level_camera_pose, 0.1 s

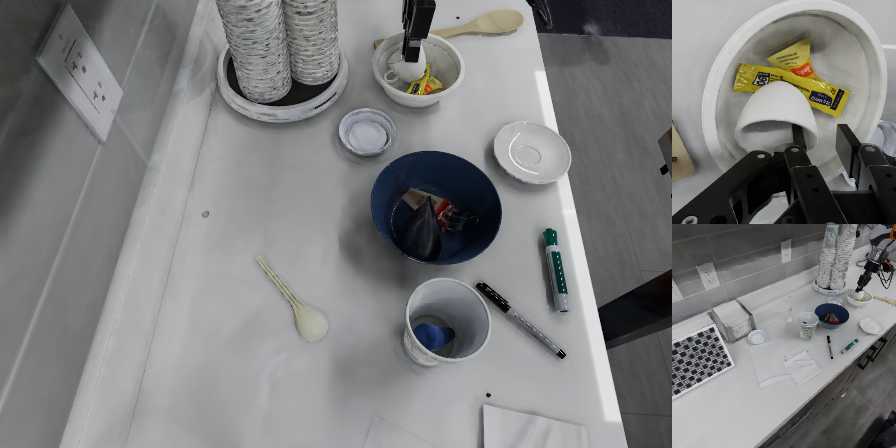R 121 497 571, -3 92 -39, 2 -39 -92, 29. Camera 573, 0 89 45, 100 0 0
R530624393497592461502461408029

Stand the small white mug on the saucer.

R530628392495593463503463407029
